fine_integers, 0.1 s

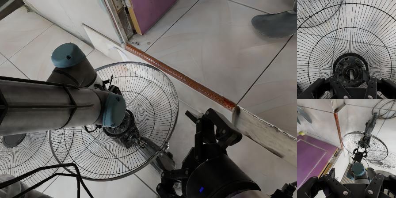R 165 64 482, 72 51 -48, -70 54 -47, 88. L 369 332 153, -5 -8 -100, 90 -44 -1, 69. Camera -1 4 873, 51 25 -82, 13 -97 -21
16498,6430,48199,-11499,17234,341,8759,36925,33152,15275,26231,16421,-1313,6938

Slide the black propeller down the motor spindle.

26411,2982,46218,-7021,19833,-200,8760,37418,33624,21714,26120,16468,-1346,7034
